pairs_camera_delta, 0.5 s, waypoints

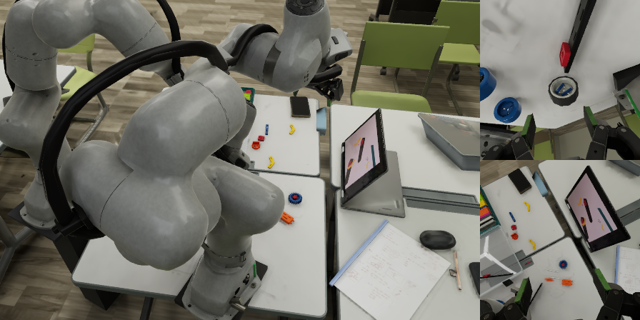R 189 -160 994, 21 35 91, 88 34 -34, 87. L -131 130 1149, -43 84 32, 63 54 -56, 73. Camera 962, 0 -72 -69

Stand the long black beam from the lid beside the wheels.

R: grip=+1 | L: position x=+62 y=-20 z=+10 rotation rx=+9.8 ry=+17.1 rz=-6.0 grip=-29
